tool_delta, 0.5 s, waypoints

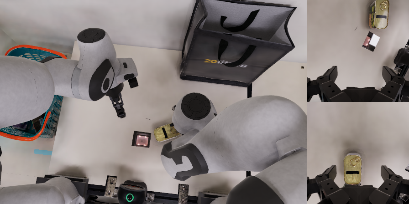R 100 931 148, 0 100 -1, 34 -1 -94, 85. L -118 898 226, 10 95 -31, 31 -32 -90, 85. Camera 1221, 0 97 26, 100 0 0

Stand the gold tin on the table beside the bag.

R472487526500500500500 L470486483500500500499
